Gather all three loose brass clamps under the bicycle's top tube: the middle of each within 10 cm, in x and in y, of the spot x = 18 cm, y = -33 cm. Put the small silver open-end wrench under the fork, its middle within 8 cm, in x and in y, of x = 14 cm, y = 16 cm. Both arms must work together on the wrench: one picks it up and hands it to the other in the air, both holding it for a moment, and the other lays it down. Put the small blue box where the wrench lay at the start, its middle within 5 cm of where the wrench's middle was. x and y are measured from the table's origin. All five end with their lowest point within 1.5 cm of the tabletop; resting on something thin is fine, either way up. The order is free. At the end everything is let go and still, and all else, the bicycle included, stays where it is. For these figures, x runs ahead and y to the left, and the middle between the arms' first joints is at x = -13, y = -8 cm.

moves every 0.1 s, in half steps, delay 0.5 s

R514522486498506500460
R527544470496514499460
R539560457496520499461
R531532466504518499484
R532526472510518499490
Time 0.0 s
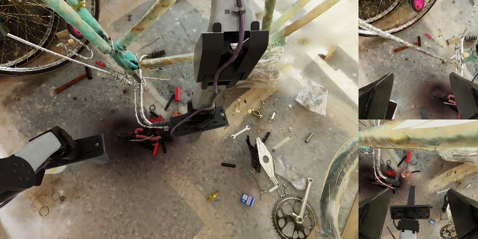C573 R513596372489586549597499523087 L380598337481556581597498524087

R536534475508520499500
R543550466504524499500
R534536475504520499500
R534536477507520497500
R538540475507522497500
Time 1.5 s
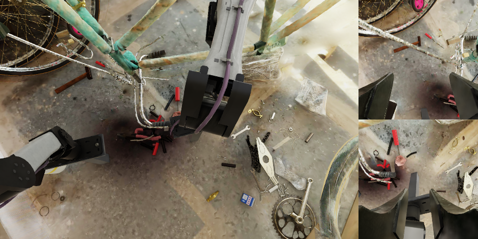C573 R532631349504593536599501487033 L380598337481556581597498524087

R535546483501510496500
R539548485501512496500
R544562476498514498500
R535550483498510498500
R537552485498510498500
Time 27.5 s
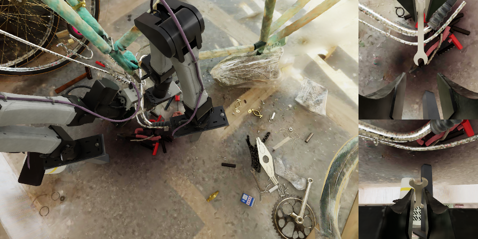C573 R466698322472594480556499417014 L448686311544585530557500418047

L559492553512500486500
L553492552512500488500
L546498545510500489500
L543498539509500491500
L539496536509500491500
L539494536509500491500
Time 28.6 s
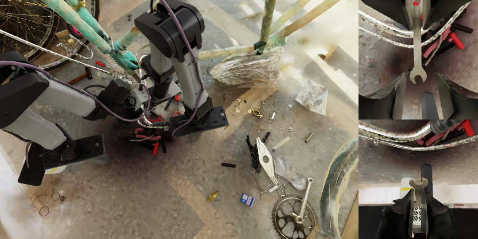C573 R466698322472594480556499417014 L452695313539589523555497417047

L524490526507500491500
L523490526507498493500
L523490526507498493500
L521490521507500493500
L514494514505500495500
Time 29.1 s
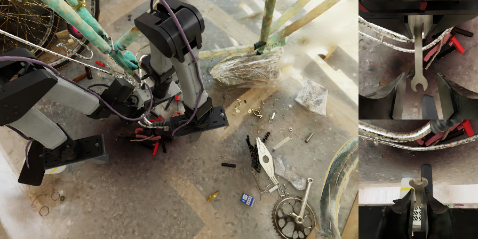C573 R466698322472594480556499417014 L454696314540589523555497417047

L505498507
hold
hold
hold
L500500500500500500460
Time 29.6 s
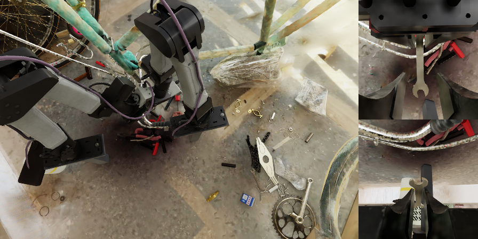C573 R466698322472594480556499417014 L457695317542587526555498417047

L500500500500500500460
L500500500500500500470
L500500500500500500488
L500500500500500500488
L500500500500500500488
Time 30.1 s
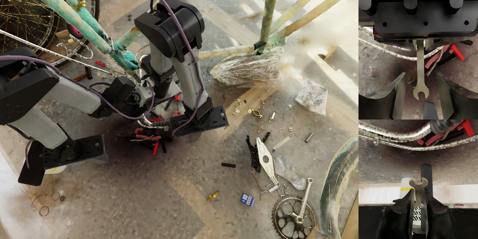C573 R466698322472594480556499417014 L457695317543586526555498417030

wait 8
R500500500500500500532
R500500500500500500532
R500500500500500500526
hold
hold
hold
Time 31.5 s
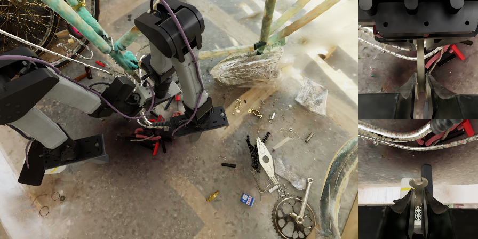C573 R466698322472594480556499417018 L457695317543586527555498417014

hold
R519482509 L477510503500500498490
R538464516500498500500 L455518505503500496490
R566474516498494500500 L435528505503500494490
R588498505492488497500 L424534495503504494490
R601520485487480494500 L434530494505508493490
R601530474484476496500 L437524501508510489490
R598536468484474498500 L437524505510512487490
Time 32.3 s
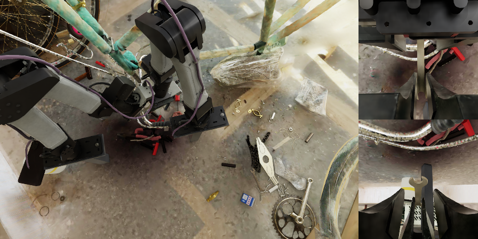C573 R467695325470594483555502416044 L456695319543586528557499418014

R596538466486472498500 L433524504510514485490
R572526466488474498500 L458516498510516487490
R569526468490474499530 L462512498512518488490
R575530469490476499530 L456514500512518488490
R589536471488478498519 L436524495510514487490
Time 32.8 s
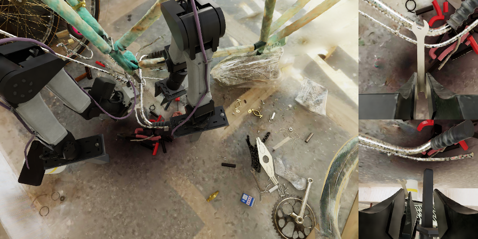C573 R483696332470594484555503417044 L439702320543585531562498421014

R571528474488480498500 L455518491508514489490
R569526472490476499500 L462516496510520487490
R572526462490474499500 L459516504512522488490
R584532454486476500500 L444526498508516485490
R565524455486478500500 L465524477500516486490
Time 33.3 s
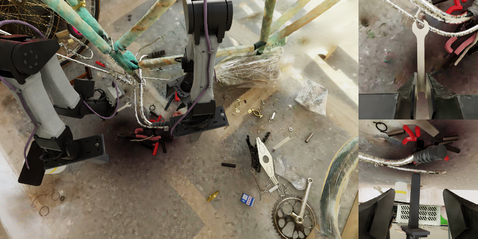C573 R496701330470593480560503420074 L427707323546582534562497422014

R564524453488476500500 L477526462496518483490
R567524445488476502500 L478528460495520481490
R576528436486478502500 L463534466495514479490
R559522444486480502500 L479524465493512481490
R555520441488476500500 L492522460493514477490
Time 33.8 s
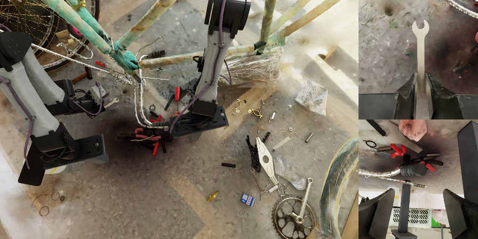C573 R512707329472594480564502424074 L409713330547577543563505423014

R558522436490474502500 L494526459492516475490
R567526427490478502500 L481534465492512471490
R553524439492480503500 L493522465492508473490
R552522437494478501500 L508520463492510473490
R553524431494476501500 L515522464491510468490
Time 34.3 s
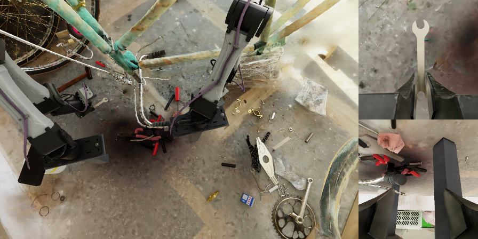C573 R524711324475594477570501429074 L395719332549575544560508420014

R560526420494478501500 L507530469491508468490
R544520434492480501500 L511518469492504471490
R544520434494476501500 L525516467492504471490
R545520428494476501500 L537520465493506469490
R549522414493480503500 L533530468493504469490
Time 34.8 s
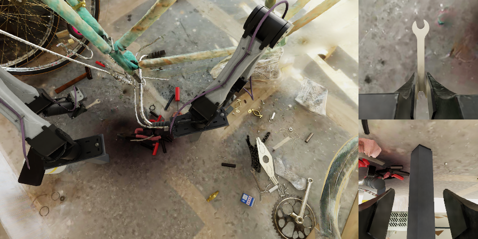C573 R535715315477594476573501432074 L383727334552574543557507418014

R537518429493482503500 L535518469492502471490
R535518428493478503500 L543512468492500473490
R535518424495476503500 L551512467492500473490
R539520413495478505500 L553520467492500473490
R529516427493482505500 L551514467492500473490
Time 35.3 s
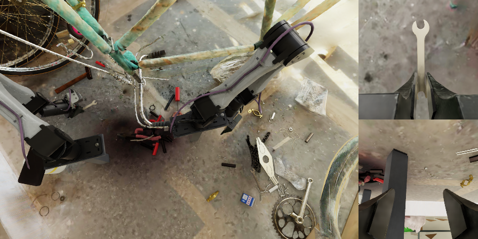C573 R545718304480595476575499434074 L375736335555572543556507417014

R531516430495478505500 L549506469492500475490
R527516425497478506500 L547500471494498475490
R531520412497480506500 L547502471494498475490
R521518428495482505500 L549500469492498475490
R522518431497480506500 L549494471492498475490
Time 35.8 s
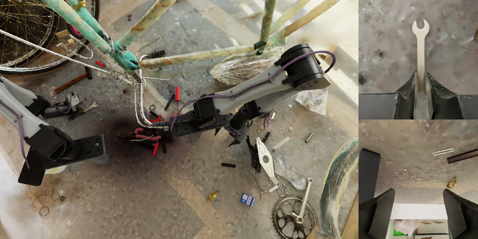C573 R554721291483596476577498437074 L374742335556571542555506417014

R521518428499478508500 L549490471493498477490
R527520415499482506500 L547488471493498477490
R518518432499484506500 L549488471493498477490
R516518436499482508500 L549488471493498477527
R514520433501482508500 L547490471491498476527
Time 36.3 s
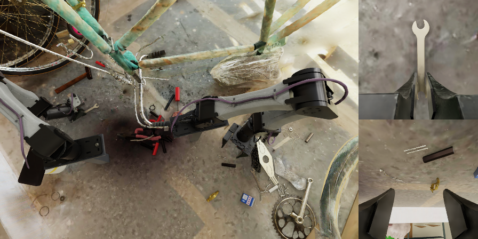C573 R562722279487596476581496442074 L374744335556571542555506417014

R520522420501484508500 L538492473491498480522
R507520436501486508500 L532494476492500485500
R506522442504484511500 L523496483493500491500
R503526442506484513500 L514498490495500495500
R512528431508484511500 L505500495
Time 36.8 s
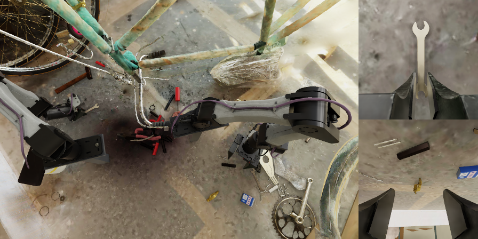C573 R569724265491597477584495446074 L375743335558569543555505417039

R497526449508488511500
R494530457512486514500 L496488499
R492536458514486514500 L496476499
R504538444516486513500 L494464499497500504500
R496534457512490512500 L485464506501500506500
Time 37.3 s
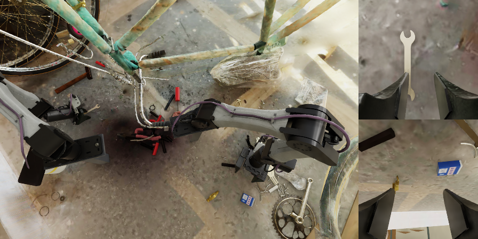C573 R577724249496597475585490449074 L380743332563566541556498417039

R493546463514488512500 L466448511500500514500
R490562472516488514500 L454440511499500520500
R492570473516488514500 L455436503497500522500
R485560480514492512500 L457450502495500519500
R478544499512492512500 L458460496491500521500
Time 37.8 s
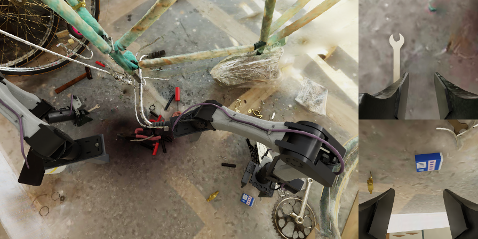C573 R583725234499597476587489452074 L384741328565565539556493417039

R474536514512494512500 L459464490489500521500
R475534521512494512500 L459464488489500523500
R475532519510496512500 L457466492491498521500
R475532517511496510500 L456472496491498521500
R477532517509498509500 L460474496491498519500
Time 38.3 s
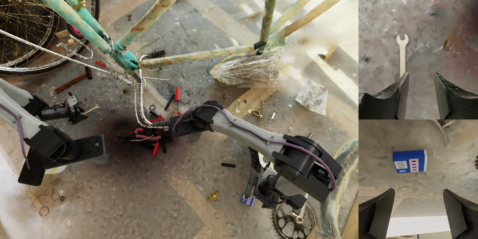C573 R586731225499598478589491455074 L380732328562569538555497417039

R478526515509498509500 L462476496491498519500
R484516510505500507500 L462474496493498517500
R494504501 L462474498493498517500
L464478501494498515500
L467482503496498516500
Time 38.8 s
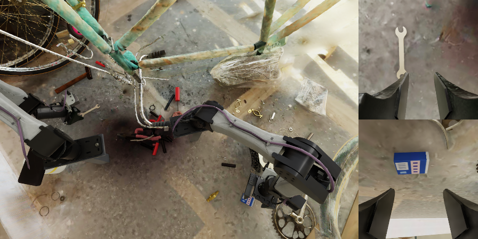C573 R585733227497598481590494457074 L378727326557574535555496417039

L469486504496498514500
L471488504496498512500
L469488507498498514500
L469488507498498512500
L473490508501498510500
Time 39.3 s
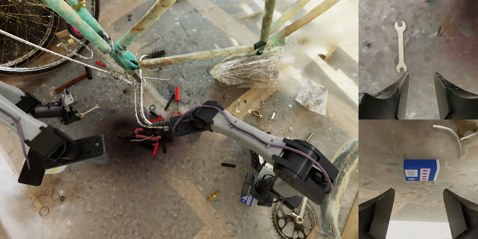C573 R583735228494598483590498457074 L377724324555577532555496417039

L481494505501500508500
L492500501
hold
hold
L497500504
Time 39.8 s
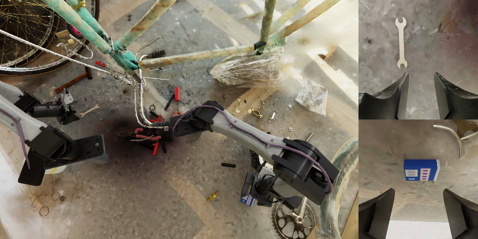C573 R583735228494598483590498457074 L375723324552579532556497417039

L497500504
L497500504
L497500504
L497500504
L497500504
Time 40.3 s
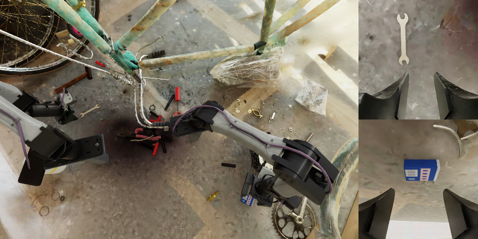C573 R583735228494598483590498457074 L374723324551580531556496417039

L497500506
L497500506
L497500506
L497500504
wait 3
R501506494
R500510488
R500514484
R496516485
R496516489
R497516495503496505500
R496518497503496505500
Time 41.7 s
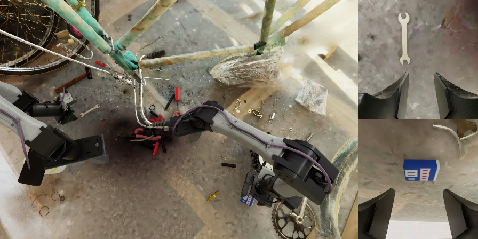C573 R583735227495598483590497457074 L374723324551580531556497417039

R496518499
R493514503
R493510503
R495506503
R496504501
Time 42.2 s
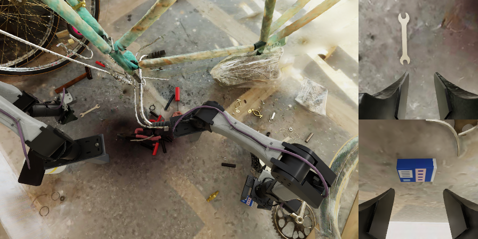C573 R584737224495598483590497456074 L374723324551580531556497417039

R496504501
R496504501
R496504501
R496504501
hold
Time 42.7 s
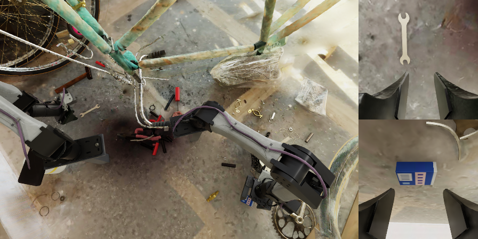C573 R583738225494598483590498456074 L374723324551580531556497417039

hold
hold
hold
R500510500
R500518500
R500524500
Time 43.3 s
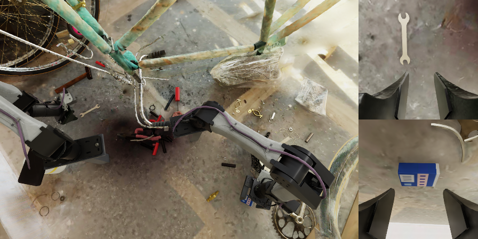C573 R583739225493598484590499457074 L374723324551580531556497417039

R500522498
R503516496500502500500
R507514493
R505514495
R500514500
R498510502
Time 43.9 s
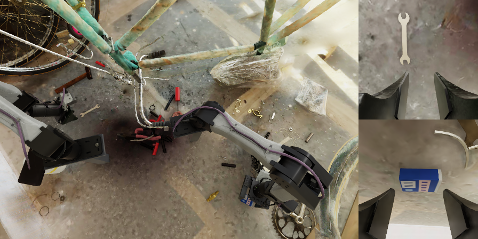C573 R582742225492599485590501457074 L374723324551580531556497417039

R500504500
hold
hold
hold
R502500498500502498460
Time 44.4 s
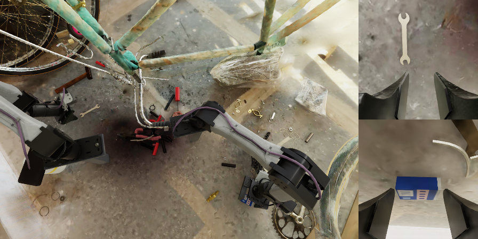C573 R582745225492599485590501457074 L374723324551580531556497417039

R502500498500502498460
R502500498500502500460
R498500502500500500460
R498500502500500500460
R498500502500500500460
R497472506
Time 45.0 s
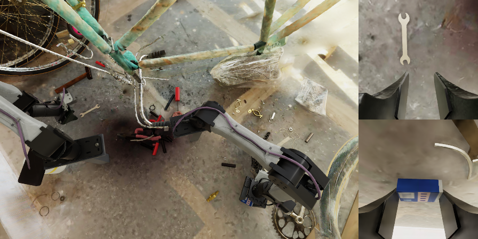C573 R583745224492599485590500457055 L374723324551580531556497417039

R499444510
R499420546
R512396572
R527402579493500493490
R537422578491500491490
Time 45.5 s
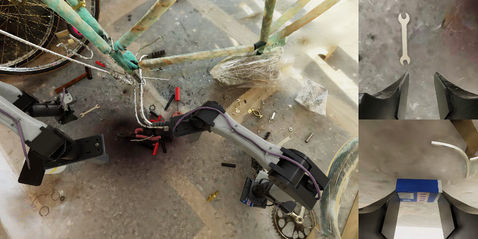C573 R582745225492599485590501457055 L374723324551580531556497417039

R532442573492504489490
R525456548492508489490
R529460547492508487490
R537460550490506484490
R535460566490504484490
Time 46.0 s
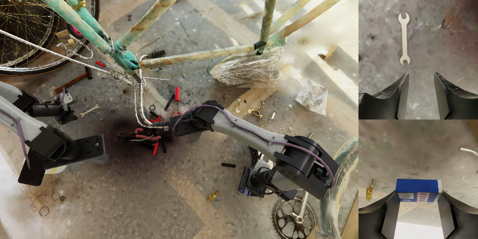C573 R579734241488599488591506459055 L374723324551580531556497417039

R537464554492504485490
R537468554492506485490
R536470558492508483490
R532470571492508483490
R534472560494504483490
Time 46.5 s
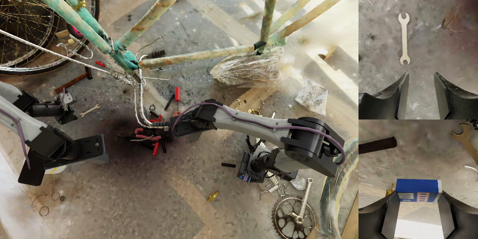C573 R577731255486598488591508459055 L374723324551580531556497417039

R531478561494506485490
R531480567496508485490
R531482577496508485490
R527482567496506485490
R522486568498508486490
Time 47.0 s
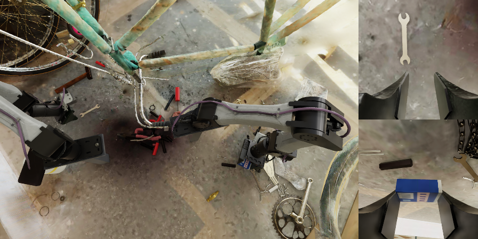C573 R578729270486598486591507460055 L374723324551580531556497417039

R519492574498508488490
R520496584498508488490
R516496573499506490490
R512508570499508492490
R508518570501510494490
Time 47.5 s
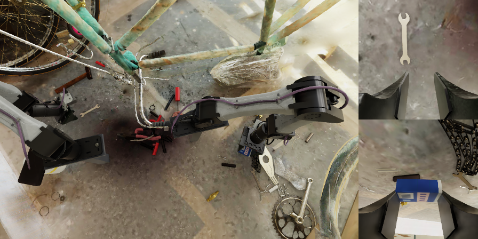C573 R579729283488598485591505459055 L374723324551580531556497417039

R505526578501508496490
R494522568
R490528551500506500490
R490532537500508500490
R492536529498508502490
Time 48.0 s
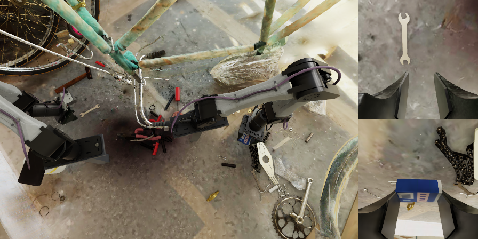C573 R581731297492598484591500458055 L374723324551580531556497417039

R494532527
R498524528
R497518522
R496516514
R495516509
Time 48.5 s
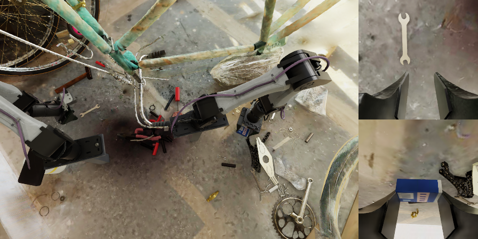C573 R581737306492598484590500457055 L374723324551580531556497417039

R495518507
R497518508
R501516510
R502510510
R504506511
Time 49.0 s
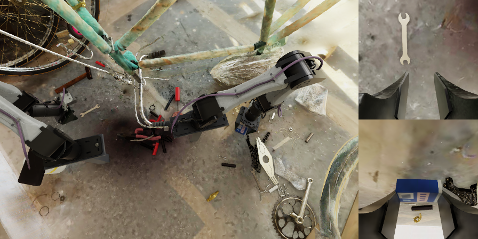C573 R581742309492598483590500456055 L374723324551580531556497417039

R504504511
R504504511
R504504511
R504502511
R505502509
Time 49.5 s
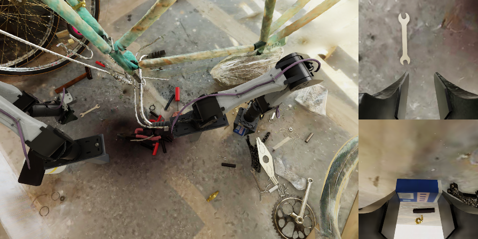C573 R580744309491598483590501456055 L374723324551580531556497417039

R505502507
R504502503
hold
hold
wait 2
R500500500500500500522
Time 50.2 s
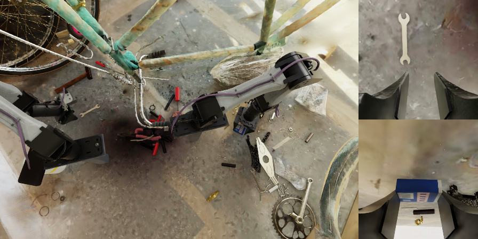C573 R580744310492598483590500456055 L374723324551580531556497417039

R500500500500500500522
R500500500500500500520
hold
hold
hold
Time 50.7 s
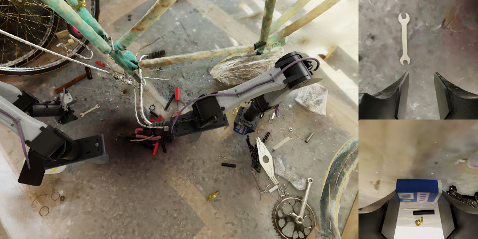C573 R580744310493598483590499456056 L374723324551580531556497417039

hold
R502470500502502498500
R504440503504506499500
R513430510509522495500
R532426519516536490500
R539440524518546487500
R529452520518550488500
R521460519518552490500
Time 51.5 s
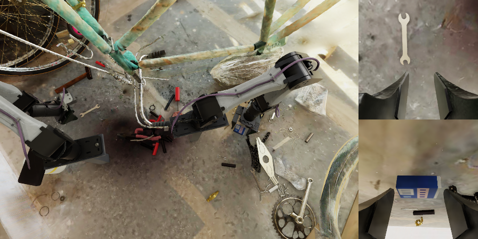C573 R579744310492598484590500456076 L374723324551580531556497417039

R523464522518552488500
R529464522518554485471
R541464524519556479471
R551464528518556472482
R556466529517556470500
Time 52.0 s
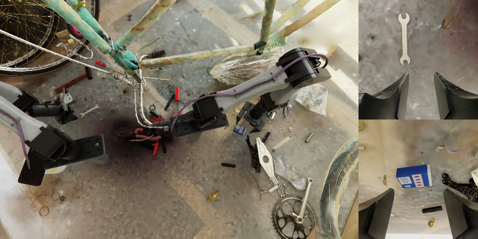C573 R584736314496600494577499436076 L374723324551580531556497417039

R558468529515556470500
R561468527515556468500
R563466527513556466500
R565466526513556466500
R567464526510556463500
